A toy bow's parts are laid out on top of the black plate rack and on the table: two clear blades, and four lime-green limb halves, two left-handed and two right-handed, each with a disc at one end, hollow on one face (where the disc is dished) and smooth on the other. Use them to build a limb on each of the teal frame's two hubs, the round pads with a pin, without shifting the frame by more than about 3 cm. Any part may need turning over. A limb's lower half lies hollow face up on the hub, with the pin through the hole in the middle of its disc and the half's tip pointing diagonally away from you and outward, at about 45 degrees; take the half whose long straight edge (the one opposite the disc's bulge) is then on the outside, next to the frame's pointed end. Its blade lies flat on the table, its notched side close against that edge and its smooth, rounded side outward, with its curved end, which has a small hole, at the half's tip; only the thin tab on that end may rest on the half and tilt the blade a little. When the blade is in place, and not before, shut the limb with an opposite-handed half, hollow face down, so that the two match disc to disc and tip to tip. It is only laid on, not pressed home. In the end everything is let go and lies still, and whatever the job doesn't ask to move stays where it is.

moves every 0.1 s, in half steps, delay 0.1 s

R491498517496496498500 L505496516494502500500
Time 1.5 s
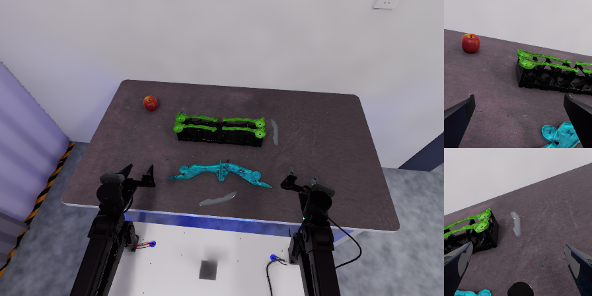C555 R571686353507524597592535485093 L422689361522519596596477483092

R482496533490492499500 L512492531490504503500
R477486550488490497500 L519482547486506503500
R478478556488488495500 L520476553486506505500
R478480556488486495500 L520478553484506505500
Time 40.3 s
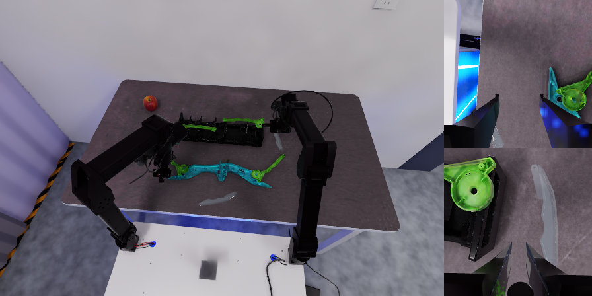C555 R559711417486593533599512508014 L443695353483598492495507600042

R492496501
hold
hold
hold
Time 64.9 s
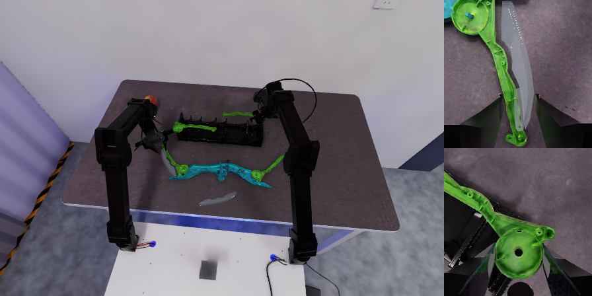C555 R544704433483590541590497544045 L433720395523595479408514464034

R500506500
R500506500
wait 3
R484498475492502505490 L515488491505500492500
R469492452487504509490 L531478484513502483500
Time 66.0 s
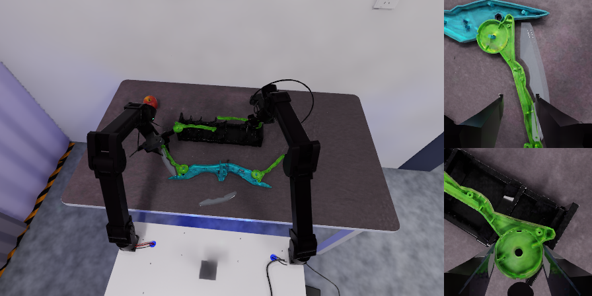C555 R537704422478593531591508541045 L439715390535593488410529467034

R460482439481508517490 L547468485524502472500
R462480448485506515490 L541470489520500477500
R460480447483504515490 L545468489520500475500
R458480439479506515490 L549466483522500472500
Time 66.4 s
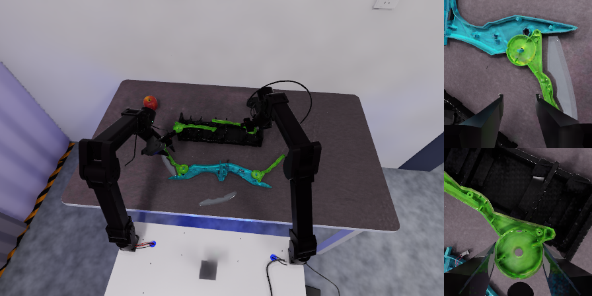C555 R530702412471593522591520536045 L447710387548588499415545472034

R467482450483506513490 L539468489518500477500
R464480448483506515490 L543466491522500474500
R462480442479506517490 L549464485524500470500
R455478433475506520490 L555456482528502466500
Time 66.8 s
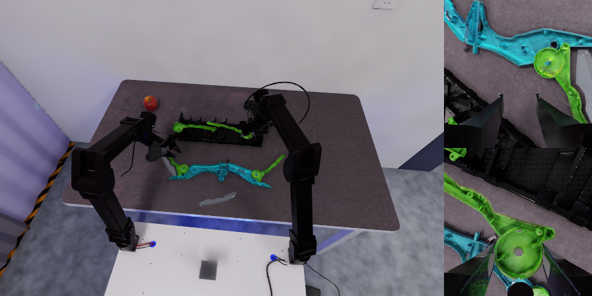C555 R524700403464593512591531529045 L454705383559580508423559478034

R453478433473508522490 L557454484530502464500
R456478437473508522490 L553458486530502464500
R460478441473508520490 L551458491530500464500
R462478442473508520490 L550458493530500466500
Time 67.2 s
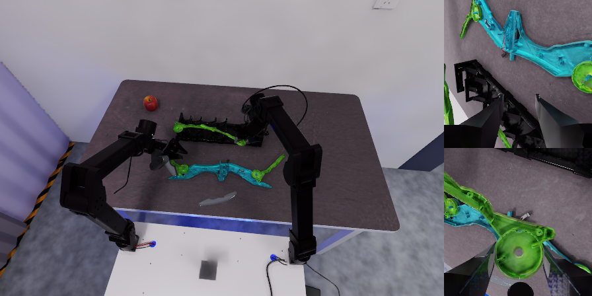C555 R516697392454589499587546518045 L463700378574565519436576489034

R462480442473508520490 L548458493532500466500
R464480448473508522490 L544460495532502464500
R467478452473508522490 L542460497532502464500
R471480454473508520490 L540460499532502464500
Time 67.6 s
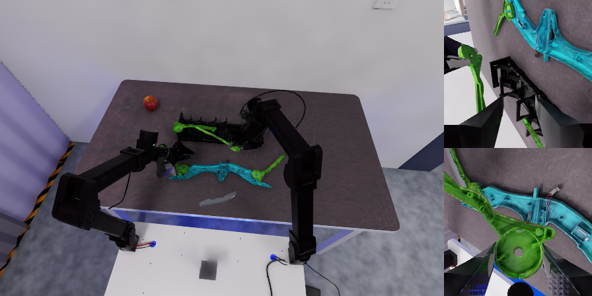C555 R510695382444582487582557505045 L471695375585546528452588503034

R471480456473508520490 L536462502532502464500
R473480460473508522490 L532464502532502464500
R476480464473508522490 L530464502532502464500
R484482475483504515490 L520468503524502474500
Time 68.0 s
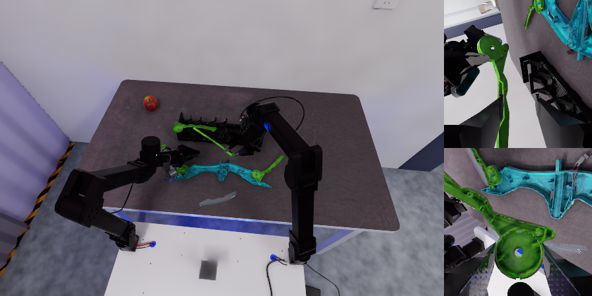C555 R505694375434572478575566490045 L477693375591524533470594518034

R487482479485504513490 L514470503522500476500
R486484477483504515490 L514474501522502476500
R487486479483504513490 L512480499519500481500
R489484483485504513490 L508478499513500487500
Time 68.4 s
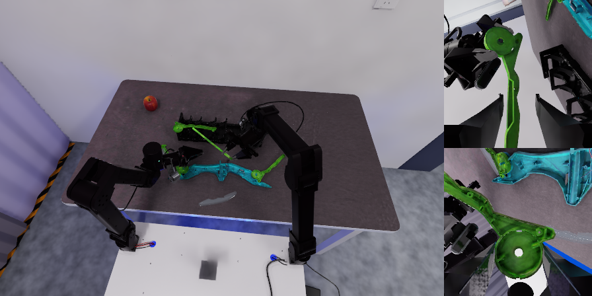C555 R502693372428564473569570480045 L480692376594508534482594527034

R489484483483506515490 L506480502510498493500
R491486483481506515490 L506486502506498496500
R491486487481506517490 L506486504506498496500
R491484487477506520490 L504486504506500498500
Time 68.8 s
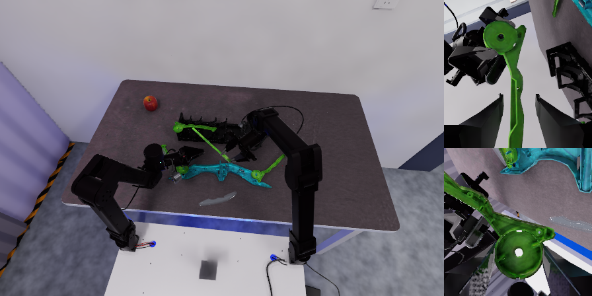C555 R501692370422555469563572471045 L482691376594505534485594530034

R493488486477506518490 L502486502506500498500
R495490488479506515490 L500488500
R495490492487504511490 L500488498
R498490496492502507490 L500488498
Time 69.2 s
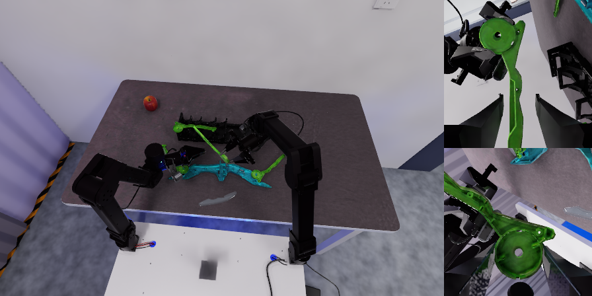C555 R500691369417544467555574461045 L482690377594504534485594530034

R500492496 L498488500
R500492496 L498492500
R500492496 L500494498
R500492496
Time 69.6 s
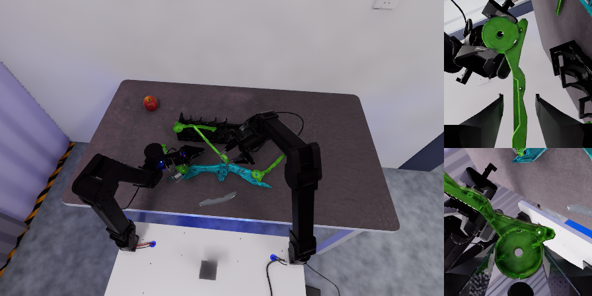C555 R499691368416543467554574459045 L482689377594503534486594532034

R500494496
R500494498
R500496498
hold
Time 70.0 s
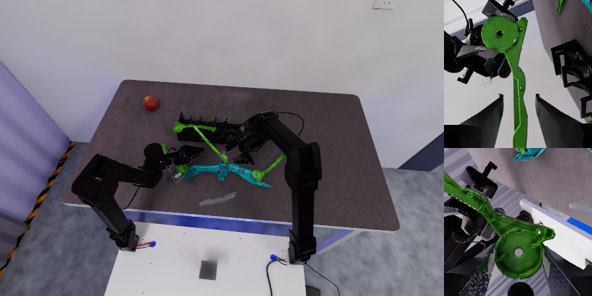C555 R499690368416542466553573458045 L482689376594502534486594532034

hold
L516500505500500500494
L529502508500502498494
L531500512
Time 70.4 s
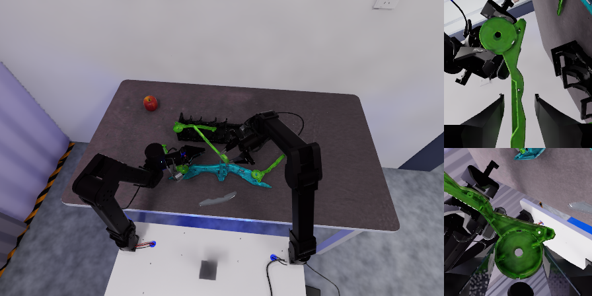C555 R499690368416542466553574458045 L484689376594503533486594532031

L517498511
L513496511500500498500
L515498509
L517500509
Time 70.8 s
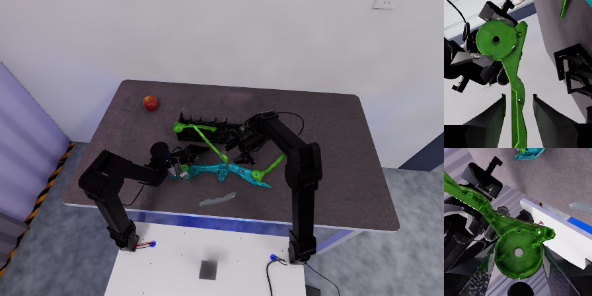C555 R499690368416542466553574458045 L488689378595502532487593533029

L517498509
L513498509498500500500
L511500509
L513504507
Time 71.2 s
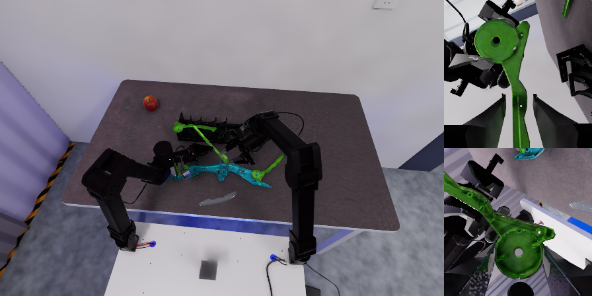C555 R499690368416542466553574458045 L491689378595501531488593534029

L508502505
L502500506
L500500504
L500500504
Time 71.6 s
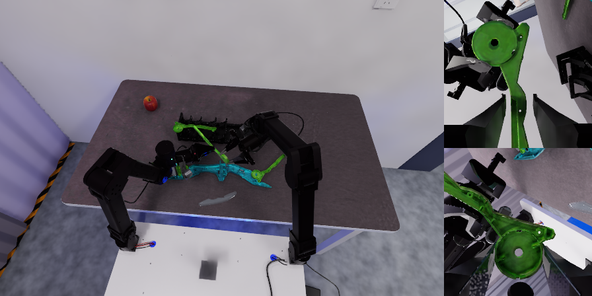C555 R499690368416542466553574458045 L492689379595502531487593533029

L500500504498500500477
L500500504498500500477
L500502504498500500488
L500502502500500500490
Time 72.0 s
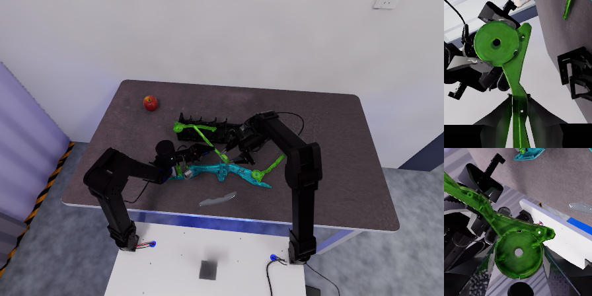C555 R499690368416542466553574458045 L492689379595502530488593533017

L500502502500498500490
L500502502500500500490
hold
hold
hold
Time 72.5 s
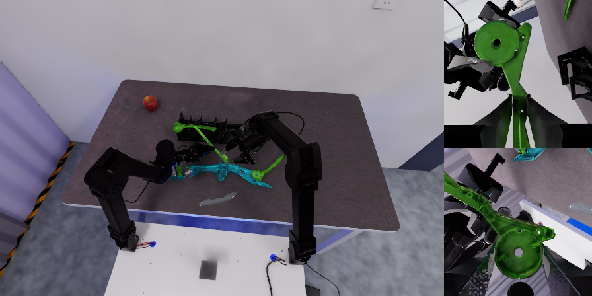C555 R500690368416542467553574458045 L493689379595502530488594533017

hold
R500498500500500500517
R500498500500500500517
R500500500500500500513
R502504502 L498496500
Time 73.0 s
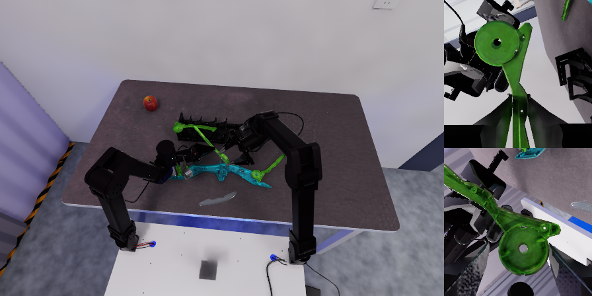C555 R499689368415541466553574458060 L493690379595502530487594532017

R502504502 L498496500
R502504502 L500496498
R502504502 L500496498
R517496507
R529490512
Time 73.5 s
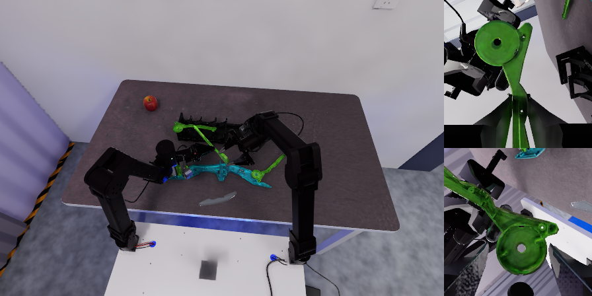C555 R499689368415541466553574458061 L492689379595502531488594533017

R541490511 L488508501490498507490
R544498505 L474516504483498513490
R537520487506492496500 L460528509473498522490
R528540472513486491500 L455538509468498528490
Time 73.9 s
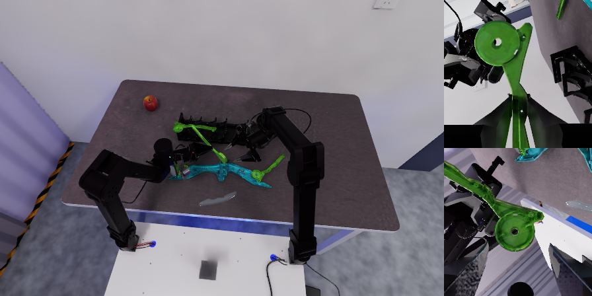C555 R506687370415542467553574459061 L489690380595508532483595527017

R516550465519482489482 L453540509466498528490
R506546468523480490482 L452542505464498528490
R501528482543470507489 L452542503464500528490
R500514494561458520500 L452538503464500528490
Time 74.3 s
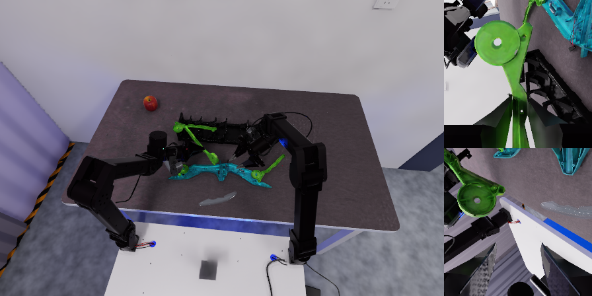C555 R509695364421550464560576474044 L480696382590530530466594508017

R500504500578448533500 L450538501464500528490
R500502498589442538500 L450538499464500528490
R500500498593438542500 L450540497462498529490
R500500498593438542500 L450540499464498528490
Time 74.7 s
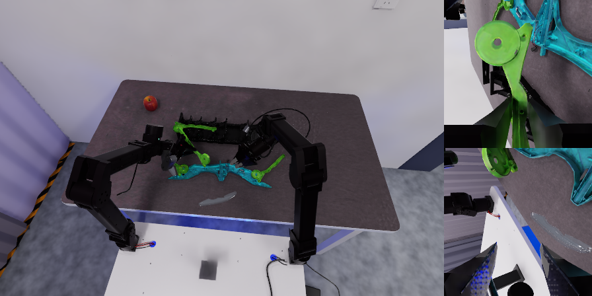C555 R510696364423552464544585529044 L471702384583551523450586488017

R500502498587442538500 L448540499464498528490
R498502498581446537500 L448538499464498528490
R497520484559456518500 L448536498464498528490
R498540470542464501500 L450536495464498528490
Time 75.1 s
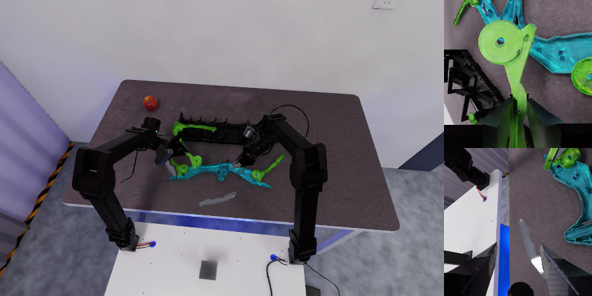C555 R510696363423553464508564577044 L462708386572569512437572471016

R498552464535470490500 L452536495464498528490
R496554466535472488500 L455534493466498526490
R496552470535472488500 L459530493466498524490
R496550472533472488500 L461528493466498524490
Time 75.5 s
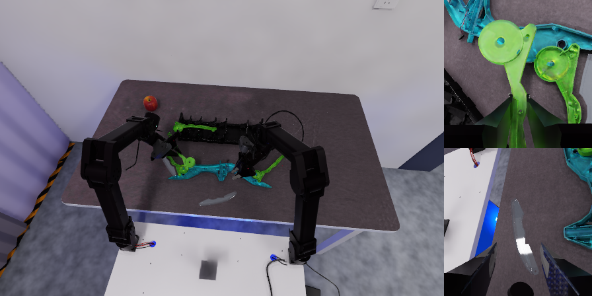C555 R509705357434565463494545589044 L454714388559581499427553457016

R496546474533472486500 L465528492466498526490
R497542478533472486500 L469526490466496526490
R497538482533472488500 L475524488466496524490
R497536482533474488500 L479522485464496524490
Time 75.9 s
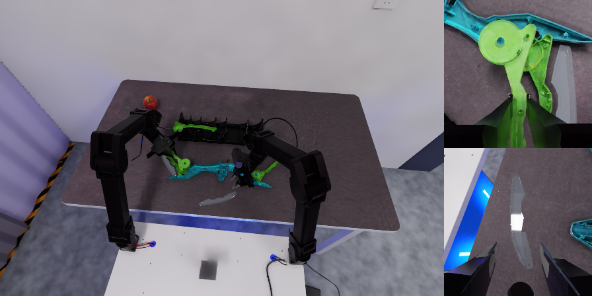C555 R509713351446578467481527594044 L448719389546588485421533449016

R497522490522484493500 L487514485473498516490
R496518494522484493500 L491512483475496516490
R497520492521482491500 L493510486475496518490
R497518490519482491500 L495510486475498516490
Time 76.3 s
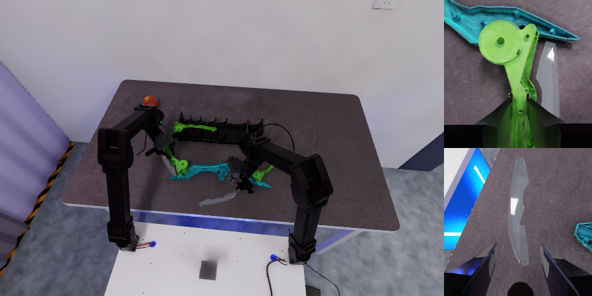C555 R509718350455585474471513595044 L445722390536589474419516443015

R495516492520484493500 L495508484481498511490
R498516496521482491500 L497506484486498507490
R496514496522482493500 L497506488490498505490
R496514496518484493500 L499506490490500503490
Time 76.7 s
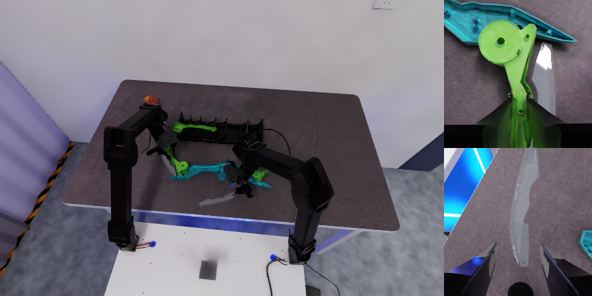C555 R508721348463591480460504592044 L445724389531589468419507442015

R498514496518486493500 L499504490492500501490
R498512498512490495500 L499502488492500501490
R498508498506494498500 L499500488494500500490
R498504500 L499498488494500500490
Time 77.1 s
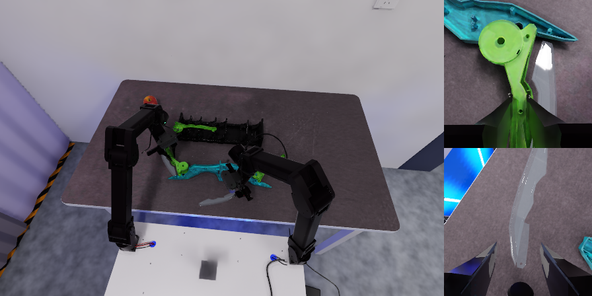C555 R508723347468594486453497588044 L445725389530589467419506442015

R498504496 L499498488494500500490
R498504496 L499498490
R498502498 L499498490
R500502498 L500500494
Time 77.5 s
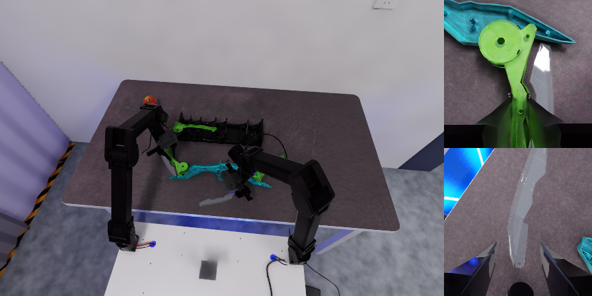C555 R508723348468594487452496588044 L445725388530589466419505442015

hold
hold
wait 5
R492520495500504500500 L500500500500490498490
R481540491500506498500 L498502500502482496490
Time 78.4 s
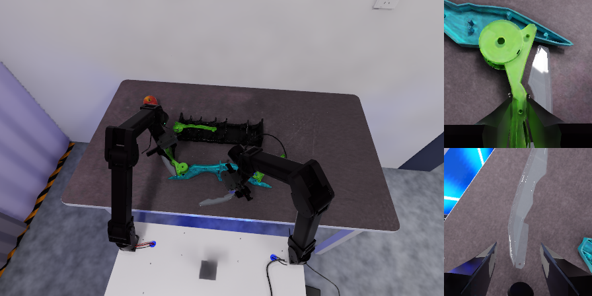C555 R508724347469594487452497588044 L445725387530588464419504441015

R478546493500508498500 L496500506504484498490
R480540497502508498500 L499500510504492498490
R488528503504506498500 L502504506
R492520503504504498500 L502506504
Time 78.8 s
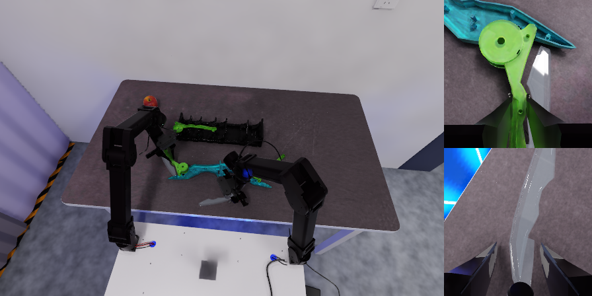C555 R504732345470594486455498589044 L444726387533588467423505436015

R496508504 L502508504
R498504504 L502508504
R500504504 L502506504
R500504504 L500504504
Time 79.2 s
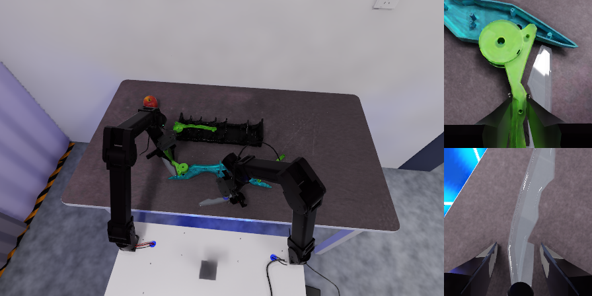C555 R504733345470594487456498590044 L444727387534588467423505436015

R500506504 L500502504
R500504504 L502502504
R500504504502502500469 L500502504502498500514
R500504504502502500469 L500500504502498500507
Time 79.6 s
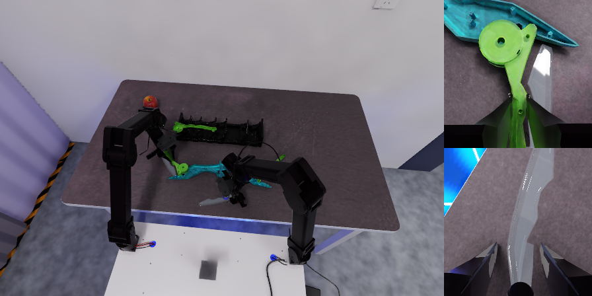C555 R504733345469594487456498590038 L444728388534588467423505436016

R502504504504500498480
R504504506504500498488
R502504504502500498488
R502504504502500498488
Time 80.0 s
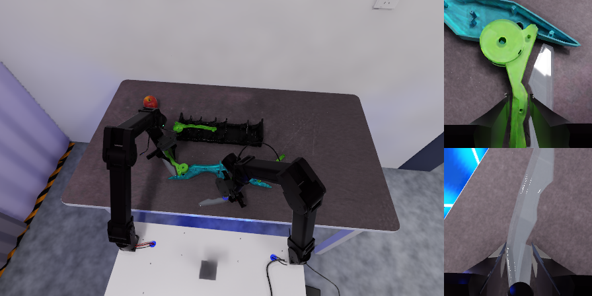C555 R503733345469594487456498590025 L444728388534588467424505435023

R502504504
R502494504 L500488500
R502484504 L500476500
R504460504 L500450500
R504438500 L500432498
R500448496 L497438490504502498540
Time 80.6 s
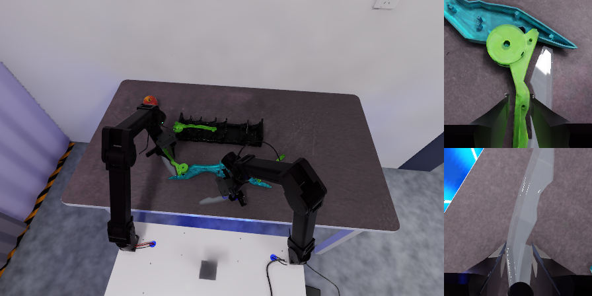C555 R504730346470595489456496590025 L444722389534589469424506435023

R500474494 L497456482506502498540
R500492494 L495472484506500498540
R498492496 L497480488506500498538
R498492496 L498484494506502498526
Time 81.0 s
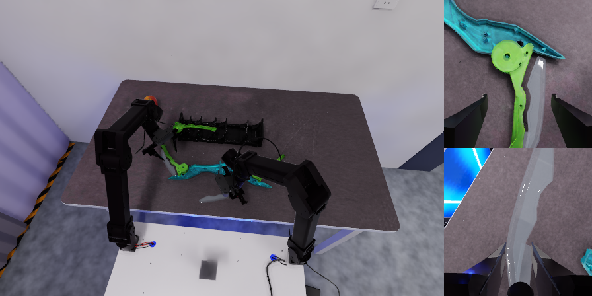C555 R504726346471595489456497590025 L444713386535589472424510435073

R498492496 L500486496506502498512
R498492496 L498486494506502498500
R498494496 L498486494506502498500
R498494498 L498486494506502498500
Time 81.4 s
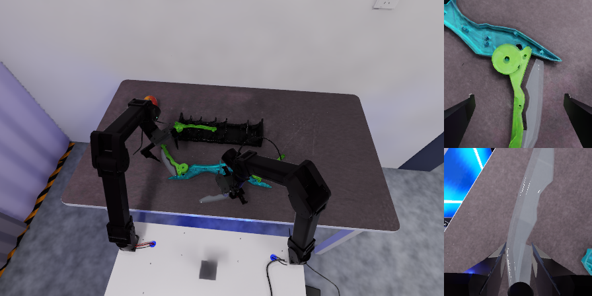C555 R504725346471595489456497590025 L443711385536590475424513436091

L500492496
hold
hold
hold
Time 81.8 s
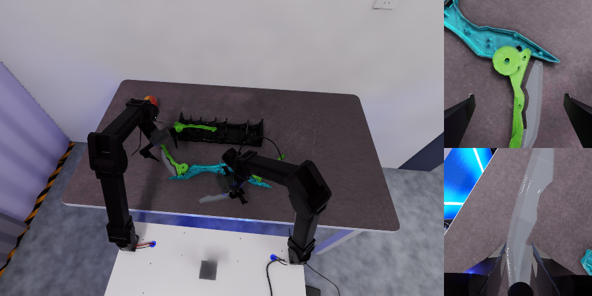C555 R504725345470595488456498590025 L443709385537590476424514436091

hold
R523494514502496500490 L509494521502494500460
R544490529502494500490 L519488541504486500460
R561488540504490500490 L526484554504480500460
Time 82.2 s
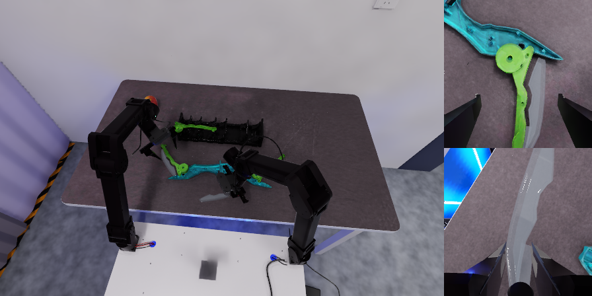C555 R506724347469595489456496590025 L444708387538590479425516435070

R565490538504486500490 L528484554502478502469
R552494527502488500490 L525488542500482502481
R552494529502488500490 L523490541500482500492
R558496530502486500490 L523488547502478500500
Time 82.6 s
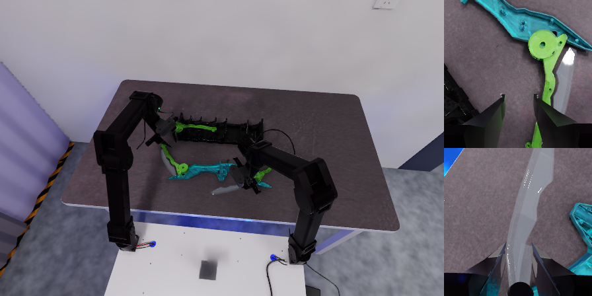C555 R517722355470595490451494587025 L448705397539591486433518428030

R550500525500488498490 L521490537502482500500
R550502523500486498490 L521490539502480500500
R556500528502486498490 L523490547502478500500
R546502523500490498490 L518494535502482500500
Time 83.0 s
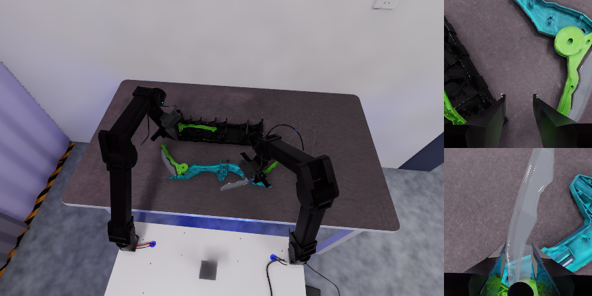C555 R526721361470595489445492583025 L452703405541591493442520421029

R546504521500488498490 L516496531502482502500
R554504524500486498490 L521492541504478502500
R566504532502486498490 L521492549504474502500
R564504532502484498490 L521496547504472502500
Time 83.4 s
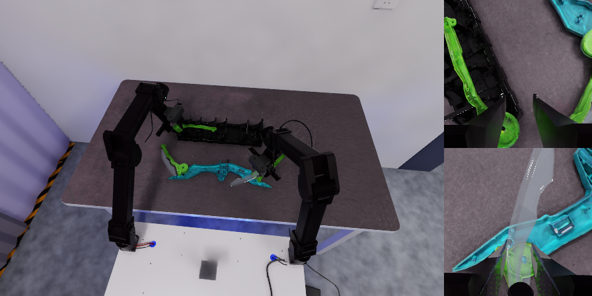C555 R536720368470595490440490580025 L455701413541591500452522415029

R558506526502482496490 L519498543504472502500
R558506524500482496490 L517498541506472502500
R556508522500482496490 L517500539506472502500
R553510520500484496490 L515502537506472502500
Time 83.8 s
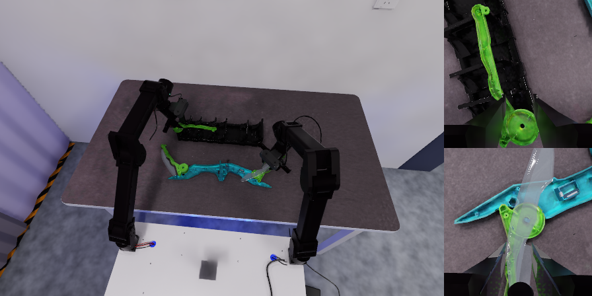C555 R546720375470595490433487573025 L458700420540591509466524409029

R549512517500484496490 L512506533508470501500
R545512517500484496490 L512508531508470501500
R543512515500484496490 L512506527508476501500
R541512513500484496490 L510506523508480499500
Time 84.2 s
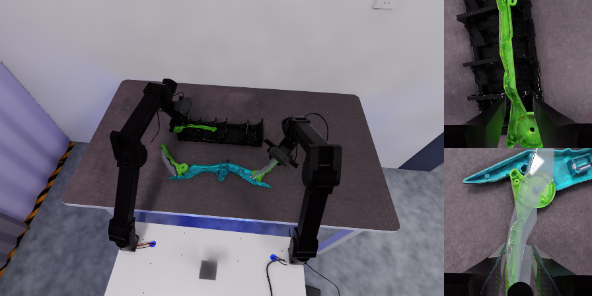C555 R555721380471595490427485567025 L461702424537591517480526405029

R537514510498484496490 L505506516506488500500
R535516508498484496490 L505502514506492500500
R522514499496488496490 L503498510
R520516497498488496490 L501498508
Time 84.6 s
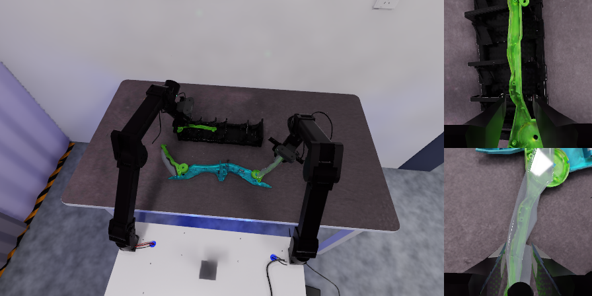C555 R560722384472595490422483560025 L462703425536591521486527405029

R518516499498488496490 L501498508
R520516499498490496490 L503498508
R518518499498492496490 L502498506
R514518497498490496490 L500498504
